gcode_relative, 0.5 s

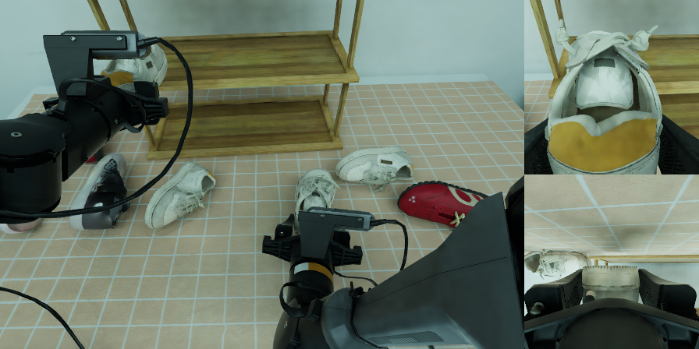R 295 -102 57, 90 -15 -41, 16 99 -1, 60. L 390 165 264, 96 -2 -28, -3 -100 -1, 60. Camera 6 -25 496, 68 1 -73, -1 -100 -2

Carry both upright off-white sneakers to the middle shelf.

T1 G91 G1 X0.1 Y0.5 Z1.2 A-0.1 B0.0 C0.1 S19.8
T2 G91 G1 X0.5 Y0.5 Z0.2 A0.0 B0.0 C0.0 S19.2
